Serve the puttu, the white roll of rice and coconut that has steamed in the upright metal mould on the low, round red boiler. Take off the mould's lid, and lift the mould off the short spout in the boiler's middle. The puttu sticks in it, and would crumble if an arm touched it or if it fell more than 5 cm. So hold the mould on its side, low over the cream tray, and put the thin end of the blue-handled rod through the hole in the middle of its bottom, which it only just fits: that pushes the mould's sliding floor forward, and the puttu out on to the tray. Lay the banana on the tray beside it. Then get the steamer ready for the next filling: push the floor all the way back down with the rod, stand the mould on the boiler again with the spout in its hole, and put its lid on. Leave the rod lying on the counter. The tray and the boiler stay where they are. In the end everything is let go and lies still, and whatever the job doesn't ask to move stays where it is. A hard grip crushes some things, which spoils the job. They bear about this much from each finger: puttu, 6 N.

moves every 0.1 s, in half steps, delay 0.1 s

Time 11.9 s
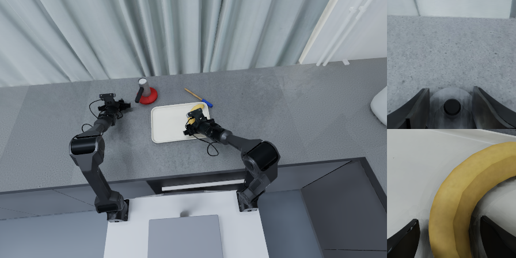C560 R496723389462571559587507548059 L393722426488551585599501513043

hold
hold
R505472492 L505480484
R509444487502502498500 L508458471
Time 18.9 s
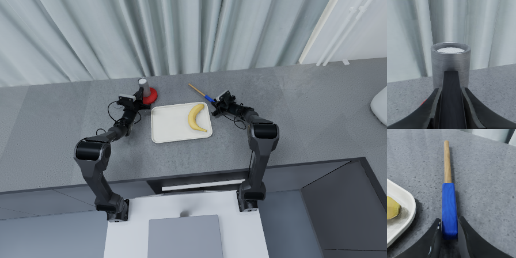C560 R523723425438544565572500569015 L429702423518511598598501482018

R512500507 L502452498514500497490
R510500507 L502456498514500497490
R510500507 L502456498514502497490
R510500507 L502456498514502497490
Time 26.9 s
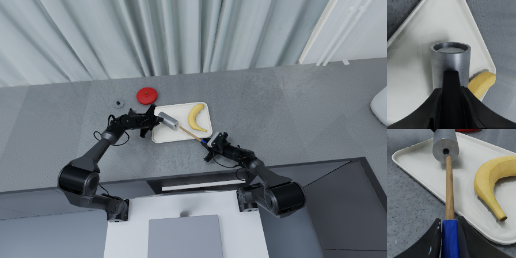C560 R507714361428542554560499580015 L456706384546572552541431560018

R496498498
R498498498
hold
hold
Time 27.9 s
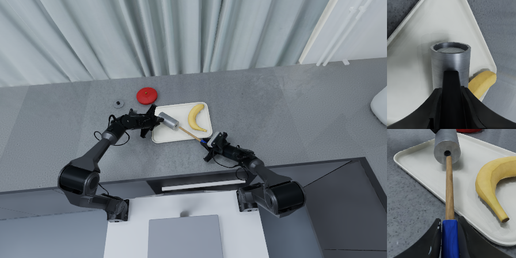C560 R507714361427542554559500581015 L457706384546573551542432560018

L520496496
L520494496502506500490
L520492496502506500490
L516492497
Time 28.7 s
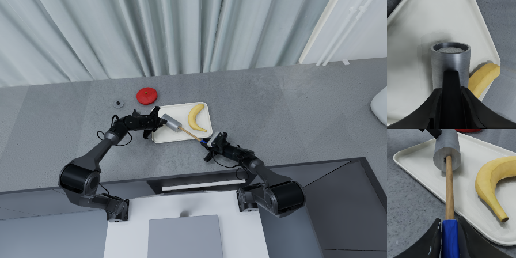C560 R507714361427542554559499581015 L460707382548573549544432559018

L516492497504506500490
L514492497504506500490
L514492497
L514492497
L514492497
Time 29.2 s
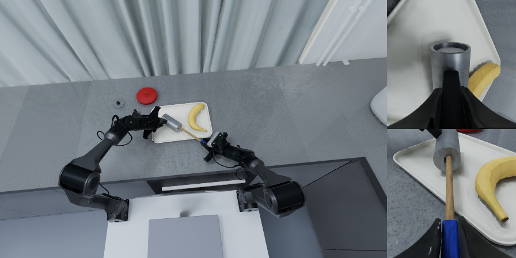C560 R507714361427542554559499581015 L460707382548573549544432559018

L512492497
L512492497
L510494495
L510494495
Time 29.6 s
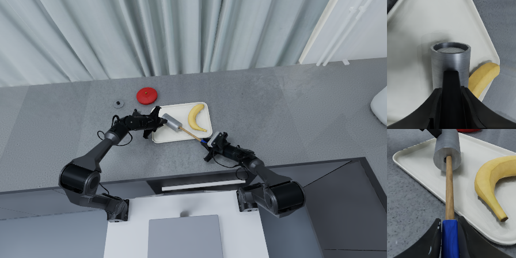C560 R507714361427542554559500581015 L460707383548573549545432557018

L508496495
L508496495
L506496494
L506496494
L506498494
L504498496
L504498496
L504500496
L502500496
L502500496
L502500496
L502500496
hold
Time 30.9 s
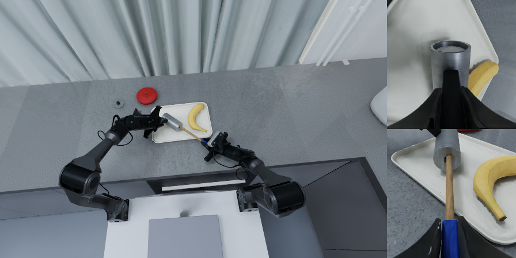C560 R507714361427542554560500580015 L461706383548573549546431557018

hold
L494500502498498500490
L488500505500496500490
L479500510500494500490
L473500514500492500490
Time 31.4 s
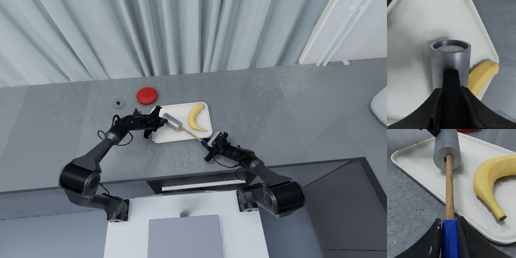C560 R507714361428542554560500580015 L461707382548573549545432557018

L473500514500492500490
L475500514502492500490
L477500514504492502490
L477500516504492502490
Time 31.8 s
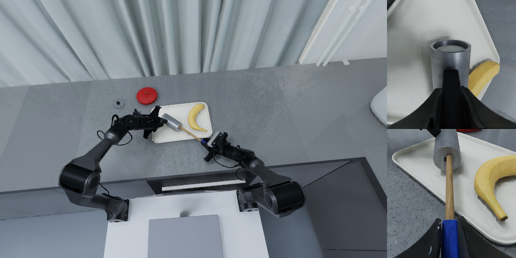C560 R507714361427542554560500580015 L461707382548573548544432559018

L479500516504494502490
L477500516504494502490
L479500514504494502490
L481500515504494502490
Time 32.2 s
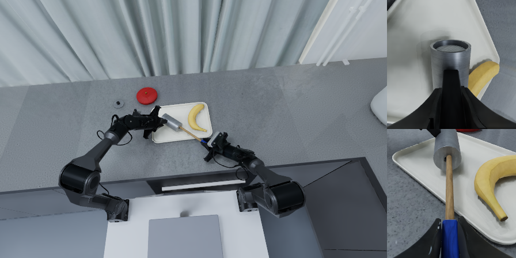C560 R507714361427542554559500581015 L461706382549573548544432559018

L483500513504496502490
L485502513504496502490
L487502511
L491502507
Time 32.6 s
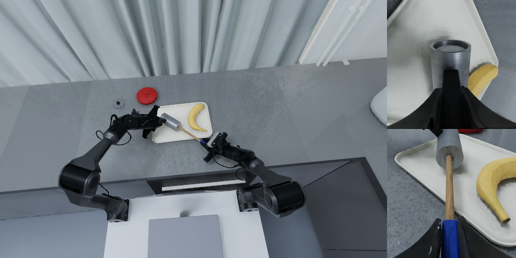C560 R506714360426542553559500581015 L459706383548573549543432560018

L496502504
hold
hold
hold
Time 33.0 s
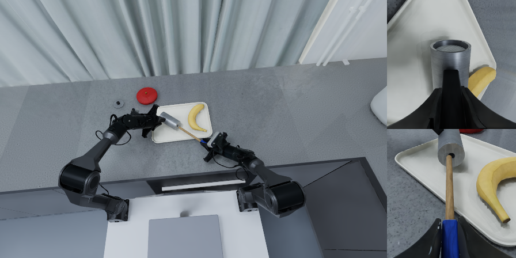C560 R506714360426542553559500581015 L459706384547572550542431559018

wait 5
L500496498
L502494494502502500490
L503492492
L503492490
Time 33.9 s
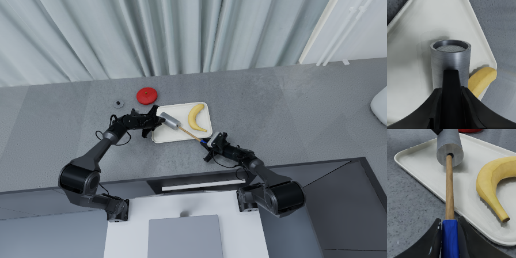C560 R507714361427542553559500581015 L458706383547572550542431559018

L504492494
L504496494
L504498496
L504498496
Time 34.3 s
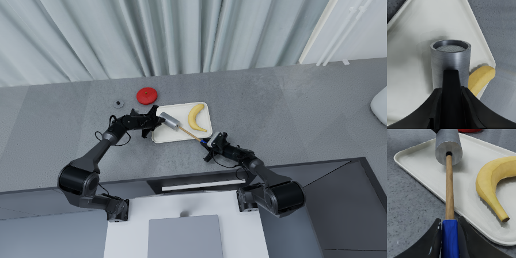C560 R507714361427542554559500581015 L458705383548572551542431559018

L504498496
L502498496
hold
hold
hold
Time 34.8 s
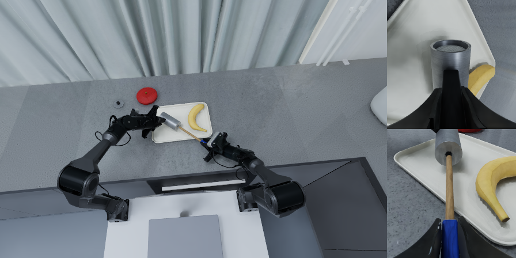C560 R507714361427542554559500581015 L459705383548572551543431558018

hold
L502500500
L504502498
L506500498
L508500497500502500490
L508500497
L508500499500504500490
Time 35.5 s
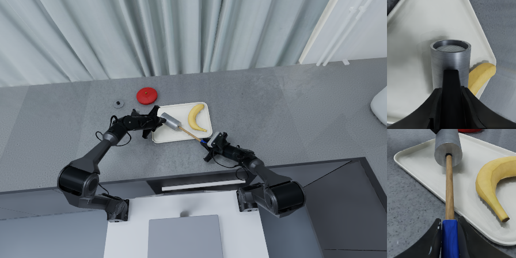C560 R507714361427542554559499581015 L460705382548572550543431558018

L508500499
L508500499
L510500497500504500490
L510500497
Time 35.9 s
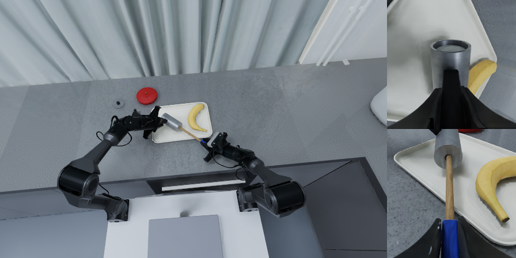C560 R507714361427542554559499581015 L461705381548572549544431558018

L508500499
L508500499
hold
hold
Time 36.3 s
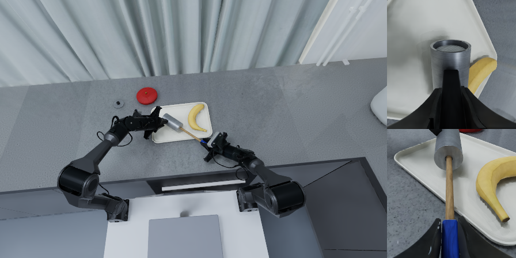C560 R507714361427542553559499581015 L462705381549572549545431557018

hold
R496500502 L504500500
R492500505 L506500498
R485500509 L508502497498500496490
R481500515 L510502495
R479498516 L515504489496502494490
R475500516 L523506482493502491490
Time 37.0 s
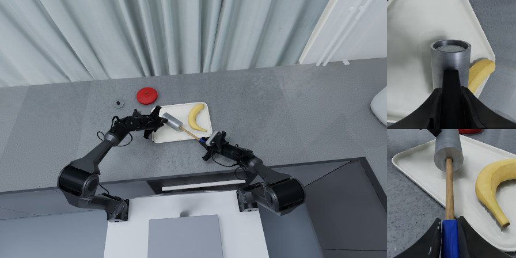C560 R505714362427542554560499580015 L461705382548571551544430556018

R473500516 L532508474490504493490
R473500516 L536506469490506493490
R473498516 L541506467490506493490
R473498514 L541506465492506495490
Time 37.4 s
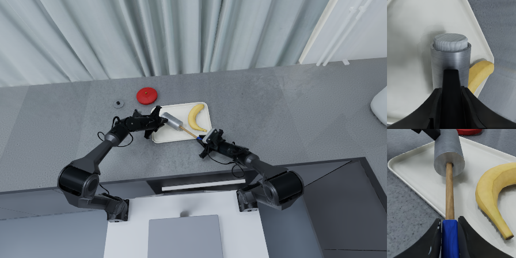C560 R502714365428542554560500580015 L462705382548571551543430557018

R471498514 L539504465492506495490
R469496514 L539504465494506496490
R475494510 L537502467494506496490
R479492506 L535498467494506496490
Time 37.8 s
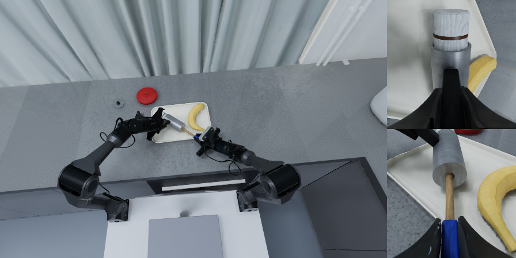C560 R499715368428544554560500580015 L465706380548571551543430558018

R490490499504496504490 L535498467494506496490
R496490494504496504490 L535496467496506496490
R499490488504496504490 L532496468496506496490
R503490486504496502490 L524498476
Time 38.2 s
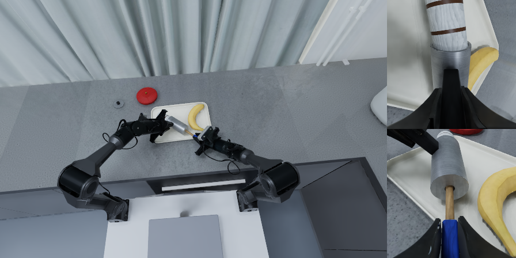C560 R498715368428544554560500580015 L469706377550572549542431558018

R503494486 L513498483
R501494488 L509498487
R499492490 L507498488
R499492492 L507498490
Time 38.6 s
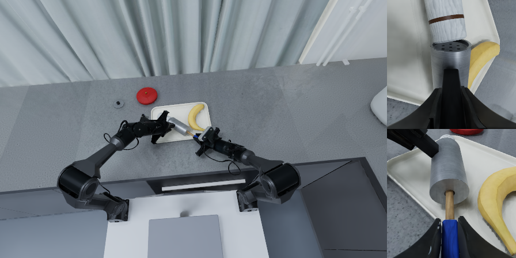C560 R498715368428543554560499580015 L471706375551572548542431559018

R499492492 L507498490
R499494492 L507500490
R498494494 L505500492
R498496496 L502500496
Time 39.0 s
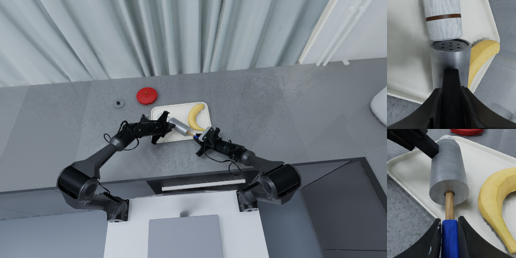C560 R499715367428543554560499580015 L471706375551571548542431558018

R498496498
R498496498
R498498498
R496498498
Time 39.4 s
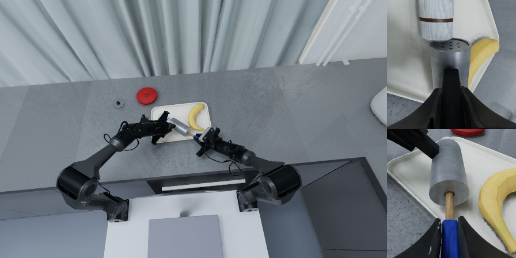C560 R499714367428543554560499580015 L471706374551571548543431558018

R498498498
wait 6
R500494498 L500496500502500502490
R502490496502498504490 L500490500
R506482494504500506490 L502480498504500504490
R511476493504500506490 L500470500505500508490
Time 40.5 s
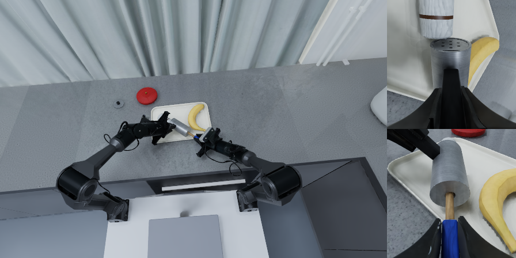C560 R499714366427542554559499581015 L472705374551571548542431558018

R513474493503500508490 L498462502507500509490
R513474491503500508490 L496462504507500511490
R515476491503502508490 L485462513509500511490
R517478493503502508490 L474462524511498511490
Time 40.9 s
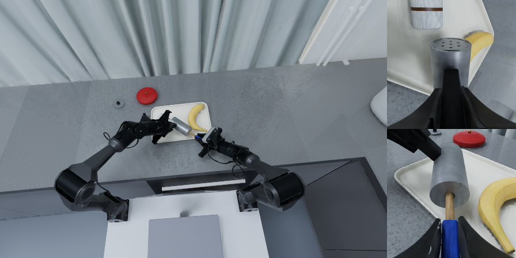C560 R500709364425537554558499581015 L473699372550572548545431557018

R516478495501502508490 L457458537511498513490
R516478495501502508490 L446456546511496513490
R517486493500504506490 L436462551511496511490
R517494493 L436470553511498511490
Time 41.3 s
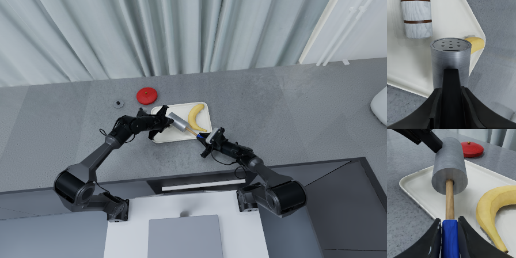C560 R503705363423531555558498582015 L469693375548573549548432555018

R516502495 L436480553509498509490
R516506495 L440486554506498504490
R516510497 L450492546
R514512499496504500490 L461494539
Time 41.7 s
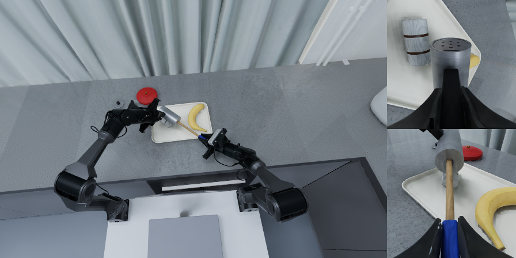C560 R504703361422530556558498582015 L460690381545573551550432554018

R510510503496504500490 L474496530
R510512507494506500490 L484496521
R509512509494506500490 L489498515
R511512511494508500490 L491498515
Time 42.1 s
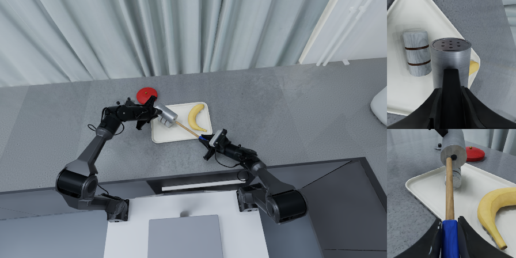C560 R505703360421529555557498582015 L457689384545573551550432553018

R511512511494508500490 L491498515
R509512509494506500490 L491498515
R507510509494506500490 L491498511
R505508508496504500490 L495498508
